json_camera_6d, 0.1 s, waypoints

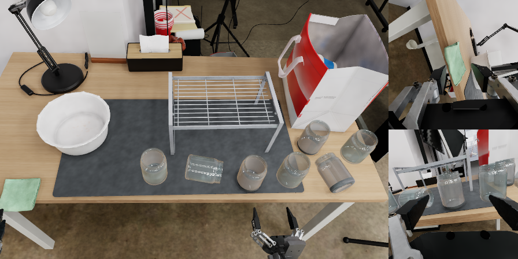R 213 216 815, -10 -83 54, 96 5 26, 101. L -530 243 808, -16 -58 80, 23 -81 -54, 47. Camera 857, 4 -58 -81
{"right": {"position": [0.213, 0.216, 0.815], "rotation": [0.248, -0.548, -0.799, 0.964, 0.055, 0.261], "gripper": 0.101}, "left": {"position": [-0.530, 0.243, 0.808], "rotation": [-0.959, -0.098, -0.264, 0.232, -0.808, -0.542], "gripper": 0.047}}

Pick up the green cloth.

{"right": {"position": [0.213, 0.216, 0.815], "rotation": [0.248, -0.548, -0.799, 0.964, 0.055, 0.261], "gripper": 0.101}, "left": {"position": [-0.521, 0.255, 0.827], "rotation": [-0.987, 0.044, -0.157, 0.091, -0.656, -0.749], "gripper": 0.046}}
